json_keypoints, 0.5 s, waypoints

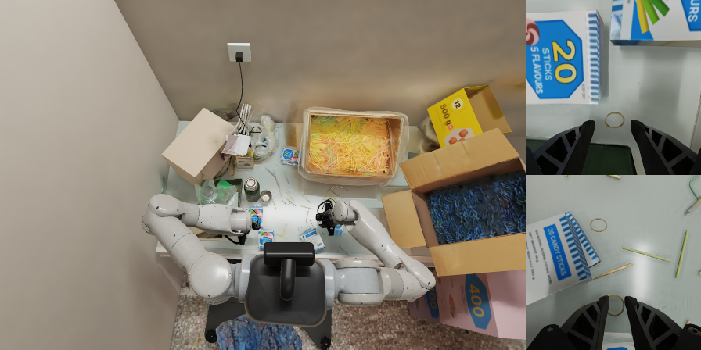R 259 -209 47, -1 28 -96, 100 4 0, 18. L 223 166 25, 0 0 -100, -100 -4 0, 36. Camera 3 56 1378, 35 1 -94, 1 -100 -1
{"right": {"points": [259.7, -243.2, 162.5, 239.4, -209.8, 47.4, 277.8, -208.3, 47.5]}, "left": {"points": [222.6, 166.4, 145.3, 194.7, 164.8, 25.2, 251.0, 167.1, 25.3]}}

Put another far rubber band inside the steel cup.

{"right": {"points": [259.9, -243.4, 162.5, 243.5, -209.7, 47.5, 273.7, -208.5, 47.5]}, "left": {"points": [220.4, 166.6, 134.4, 192.1, 164.8, 14.4, 248.6, 167.2, 14.4]}}
